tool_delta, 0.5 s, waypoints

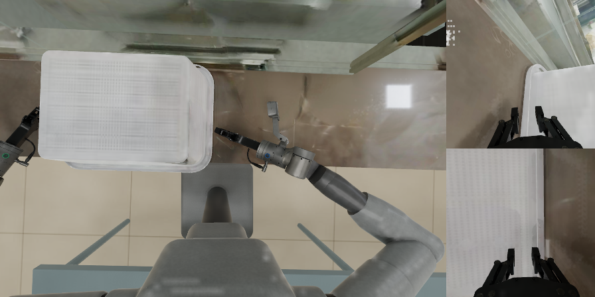R 8 654 62, -85 38 37, 41 91 0, 24. L -555 669 135, 34 38 86, 56 -81 14, 25. Camera 709, 2 100 1, 100 -2 0

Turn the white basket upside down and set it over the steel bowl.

R494481473499500500500 L521523471501512502499
